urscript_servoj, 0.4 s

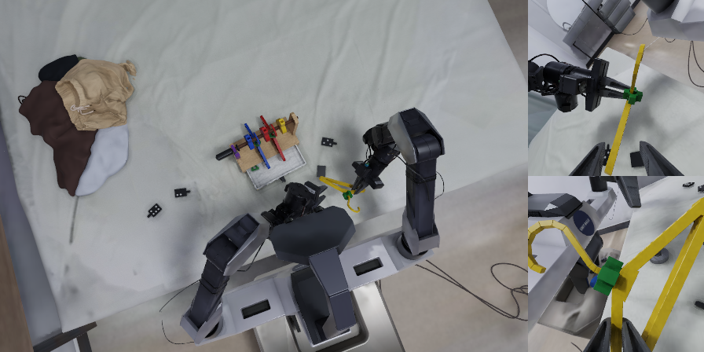R joints -4 120 -53 42 37 -110, 190 -249 121, -45 62 -65, 89 21 -41, 9. L joints -62 124 -58 -36 -4 78, 217 -132 186, 15 -80 -58, -66 36 -66, 32. Camera 173 82 1302, 14 -5 -99, -34 -94 0
servoj([-0.0758, 2.0937, -0.9337, 0.7299, 0.6404, -1.9145]) # right
rq_move(231) # right
servoj([-1.0821, 2.1646, -1.0121, -0.6286, -0.0748, 1.3663]) # left
rq_move(168) # left

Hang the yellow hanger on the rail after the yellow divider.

servoj([-0.0101, 2.1271, -0.9471, 0.7424, 0.5397, -2.0484]) # right
rq_move(255) # right
servoj([-1.1068, 2.2531, -1.1353, -0.4817, -0.0240, 1.5286]) # left
